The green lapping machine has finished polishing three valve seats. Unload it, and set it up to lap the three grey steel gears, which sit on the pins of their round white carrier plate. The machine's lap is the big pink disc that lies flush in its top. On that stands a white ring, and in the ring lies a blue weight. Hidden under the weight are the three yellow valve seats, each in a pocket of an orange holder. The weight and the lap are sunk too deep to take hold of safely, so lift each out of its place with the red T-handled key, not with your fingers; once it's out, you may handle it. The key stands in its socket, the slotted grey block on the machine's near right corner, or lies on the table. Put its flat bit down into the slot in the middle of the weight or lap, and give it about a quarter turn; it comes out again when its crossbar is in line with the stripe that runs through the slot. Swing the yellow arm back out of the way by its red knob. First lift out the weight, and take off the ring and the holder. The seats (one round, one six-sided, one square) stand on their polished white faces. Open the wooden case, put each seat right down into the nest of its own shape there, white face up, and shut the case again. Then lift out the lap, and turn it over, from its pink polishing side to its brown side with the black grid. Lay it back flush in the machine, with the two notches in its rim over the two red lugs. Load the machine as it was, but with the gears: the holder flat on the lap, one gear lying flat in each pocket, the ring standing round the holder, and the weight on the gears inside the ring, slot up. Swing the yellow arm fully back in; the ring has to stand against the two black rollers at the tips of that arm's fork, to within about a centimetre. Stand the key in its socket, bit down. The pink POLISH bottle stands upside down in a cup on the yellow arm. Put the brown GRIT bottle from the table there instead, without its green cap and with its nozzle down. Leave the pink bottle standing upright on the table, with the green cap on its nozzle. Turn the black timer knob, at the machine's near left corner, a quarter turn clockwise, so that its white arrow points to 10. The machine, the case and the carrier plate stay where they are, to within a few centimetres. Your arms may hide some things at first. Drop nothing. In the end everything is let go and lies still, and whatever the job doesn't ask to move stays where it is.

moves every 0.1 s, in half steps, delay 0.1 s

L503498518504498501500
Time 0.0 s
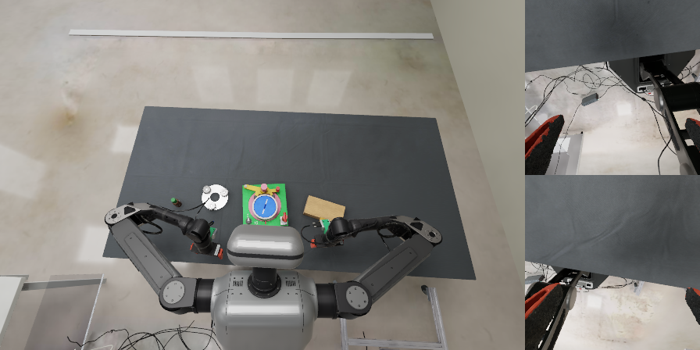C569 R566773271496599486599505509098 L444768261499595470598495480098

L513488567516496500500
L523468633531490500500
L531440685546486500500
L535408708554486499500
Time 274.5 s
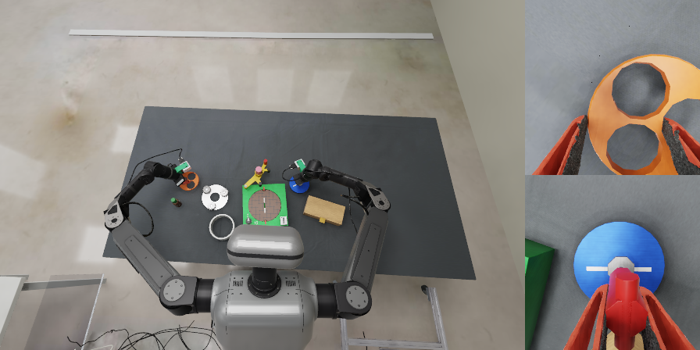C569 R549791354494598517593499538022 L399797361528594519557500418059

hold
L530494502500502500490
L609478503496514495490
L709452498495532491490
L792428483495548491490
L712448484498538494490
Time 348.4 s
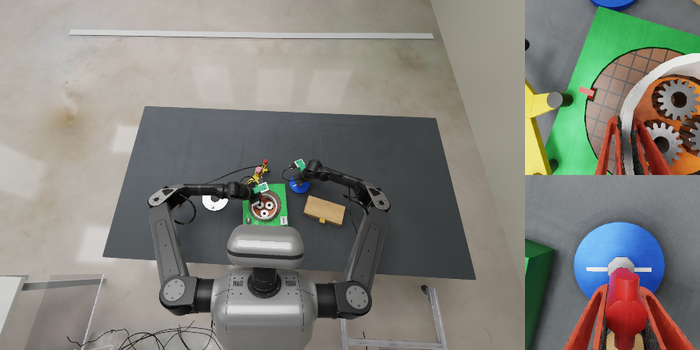C569 R549791354494598517592499538022 L498784332546587517534501406008

L503498503
L502498501
L502498501
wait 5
L502502499
hold
L501506498
L501508498
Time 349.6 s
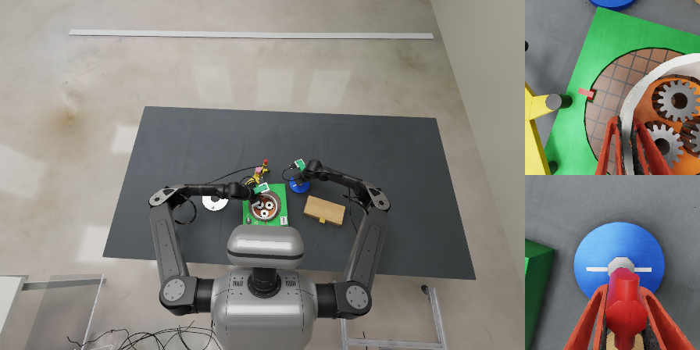C569 R549791354494598517592499538022 L499784333546587518534502406008

L501508498
L501506498
L500506500
L500508500
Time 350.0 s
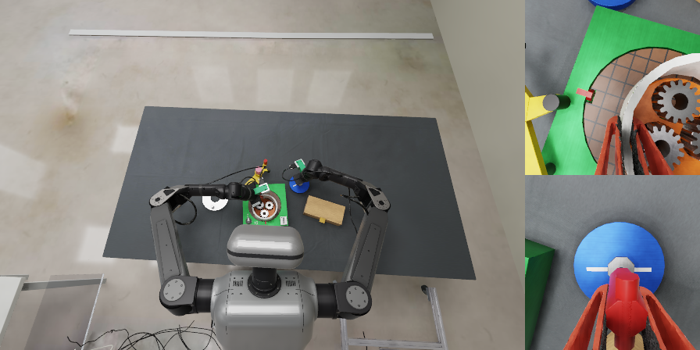C569 R549791354494598517592499538022 L499785332546587518534502406008

L499510498
L501508498
L501508498
L502508499
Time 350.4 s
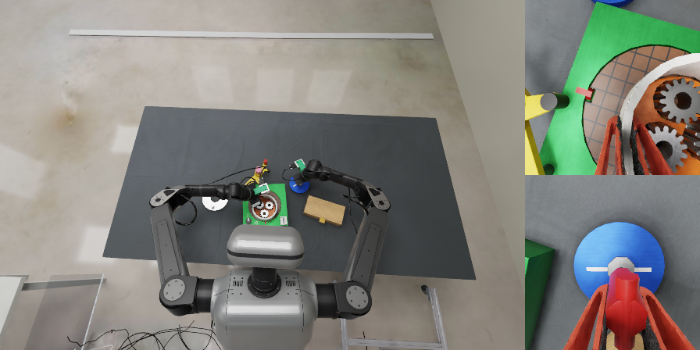C569 R549791354494598517592499538022 L499786333546587518534502406008

L501506498
L501504498
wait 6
L498504501
L496506501
L496506501500500500514
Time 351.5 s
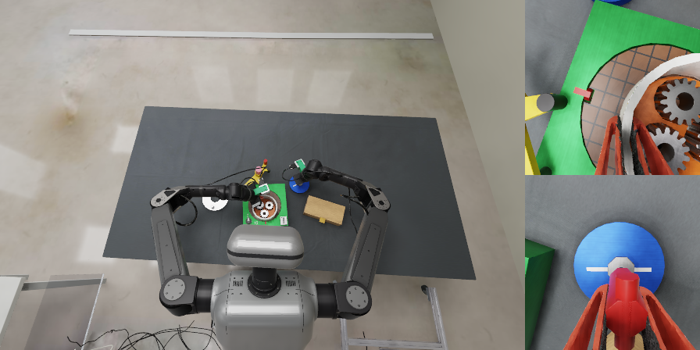C569 R549791354494598517592499538022 L499787332547587518533501406008

L496504501500500500513
L496502501500500500510
L495502504
L495502504
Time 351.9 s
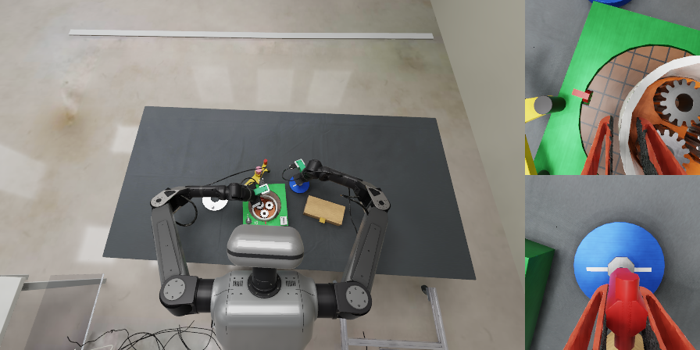C569 R549791354494598517592499538022 L500787332547586518533502406019

L494502502
L496490499
L497478497
L497468497
L495474497
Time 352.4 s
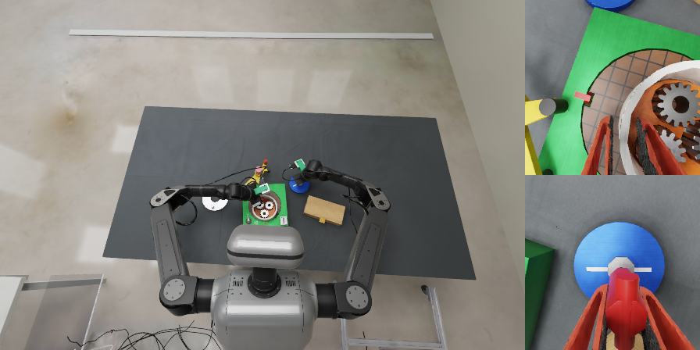C569 R549791354494598517592499538022 L500784332548586518532502405019

L494476500499498502540
L494474500499498502540
L496468501500500500527
L498468501500500500508
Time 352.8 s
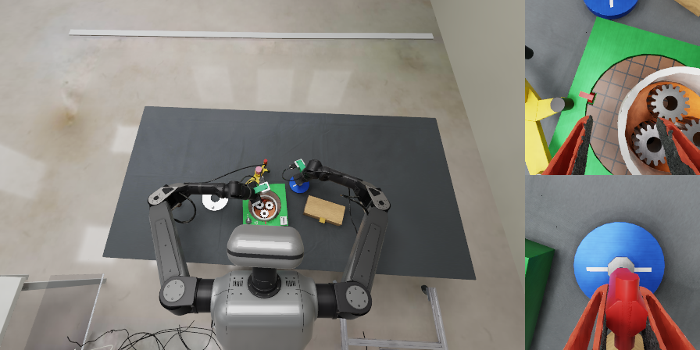C569 R549791354494598517592499538022 L500779332547586518533502406058

L496468501
L496480499
L494492500
L494500500
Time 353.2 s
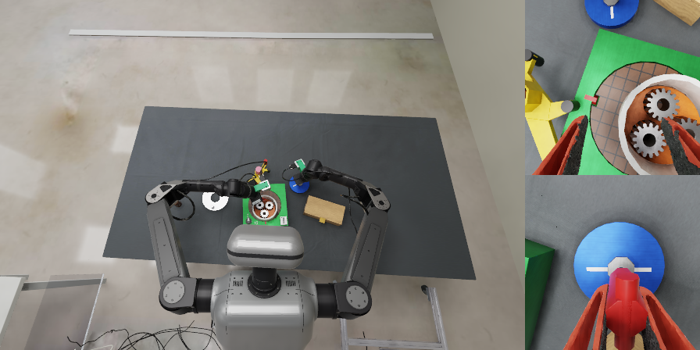C569 R549791354494598517592499538022 L500775333548586519533502406059

L495500497
L495502497
L495502497
L496502499
hold
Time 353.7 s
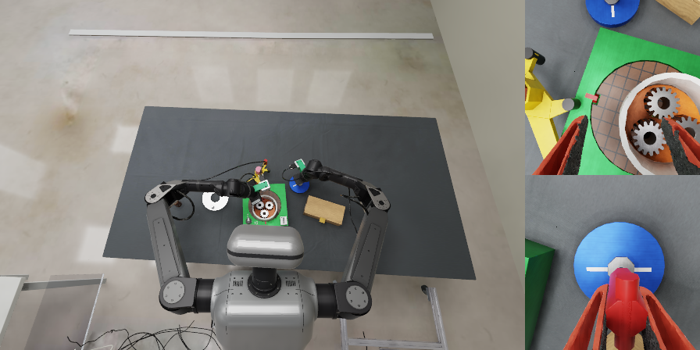C569 R549791354494598517592499538022 L499775333547586518533502406059

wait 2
R504496499
R504490501
R504486501
R504482501
R507470502
R510458506
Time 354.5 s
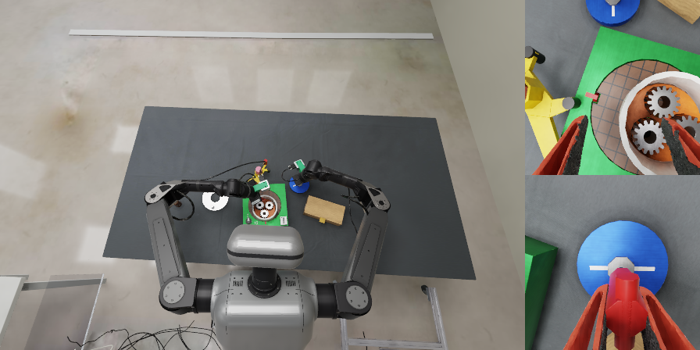C569 R548791353493598516592500539022 L499775333547586518533502406059

R511448509
R514440515
R515436525508502498490
R518446528510502497490
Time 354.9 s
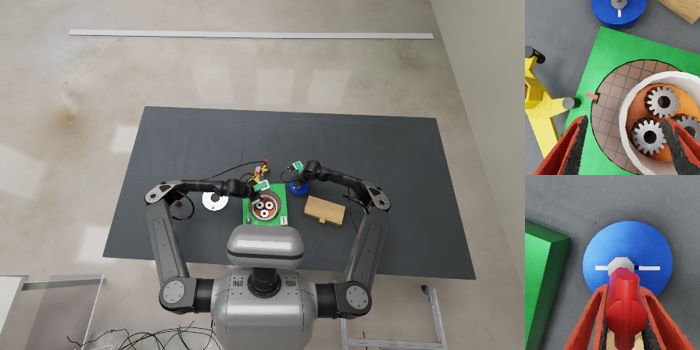C569 R546788350492599512592502540022 L499775333547586518533502406059

R518456528507504496490
R518460526507504496490
R518460526508502498490
R516460527508502498490
